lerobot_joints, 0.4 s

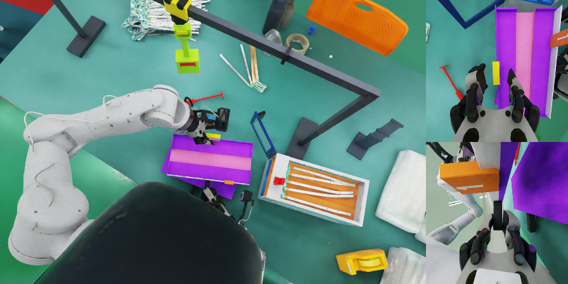R joints 62 80 -104 -111 -2 -17 48, 220 32 112, 42 91 0, 0 0 -100, 19. L joints 49 -41 -46 -112 27 -22 -64, 389 112 151, 19 -54 -82, -92 -39 4, 45. Camera 198 -7 982, 20 12 -97, 52 -85 0
{"right_j1.pos": 62.0, "right_j2.pos": 80.4, "right_j3.pos": -103.6, "right_j4.pos": -110.6, "right_j5.pos": -1.8, "right_j6.pos": -16.6, "right_j7.pos": 48.4, "right_grip.pos": 16, "left_j1.pos": 49.1, "left_j2.pos": -41.1, "left_j3.pos": -46.3, "left_j4.pos": -111.9, "left_j5.pos": 27.2, "left_j6.pos": -21.7, "left_j7.pos": -63.6, "left_grip.pos": 37}

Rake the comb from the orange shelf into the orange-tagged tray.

{"right_j1.pos": 62.0, "right_j2.pos": 80.4, "right_j3.pos": -103.6, "right_j4.pos": -110.6, "right_j5.pos": -1.8, "right_j6.pos": -16.6, "right_j7.pos": 48.4, "right_grip.pos": 0, "left_j1.pos": 51.0, "left_j2.pos": -32.7, "left_j3.pos": -50.7, "left_j4.pos": -112.6, "left_j5.pos": 23.0, "left_j6.pos": -23.5, "left_j7.pos": -61.3, "left_grip.pos": 37}
